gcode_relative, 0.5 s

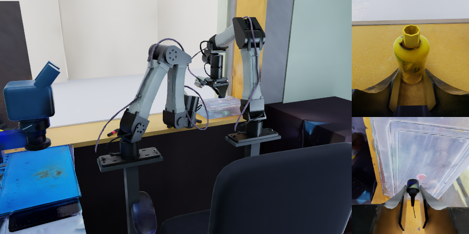R 322 -287 96, 0 0 -100, 98 20 1, 20. L 267 -10 21, 99 -1 -11, -2 -100 -2, 41. Camera -935 463 474, 88 -36 -32, -38 -93 -1

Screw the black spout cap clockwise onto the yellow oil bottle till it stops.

T1 G91 G1 X-12.0 Y56.6 Z16.8 A0.9 B-0.5 C0.1 S0.0
T2 G91 G1 X-1.5 Y1.3 Z-0.9 A0.1 B-0.1 C0.1 S0.0
